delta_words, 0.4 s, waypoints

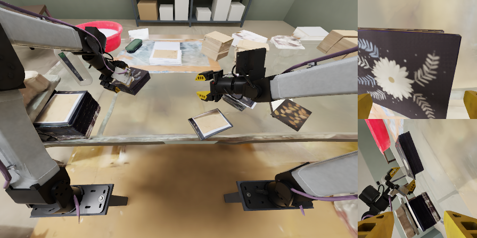R 84 311 385, -76 42 49, 19 87 -45, 48. L -283 381 507, 17 90 40, -35 43 -83, 90. Camera 461, 1 81 58, 100 -1 0

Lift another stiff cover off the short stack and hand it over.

R right 0 open 1 L down 43 away 3 tipaway 0 open 1
